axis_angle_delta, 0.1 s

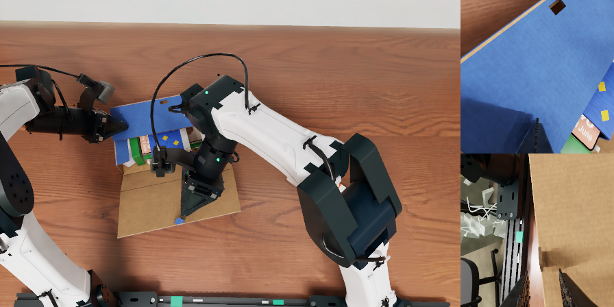R 188 90 149, -62 44 -65, 77 16 -62, 23. L 391 267 78, 28 -67 -69, -56 -70 45, 0. Camera 43 1 750, 39 1 -92, 2 -100 -1

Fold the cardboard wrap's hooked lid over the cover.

right position: -1.0 -1.0 1.3; rotation: -0.30 -0.95 0.12 12.9; gripper: 2.4
left position: -0.1 0.1 -0.2; rotation: 0.92 0.12 -0.37 0.1
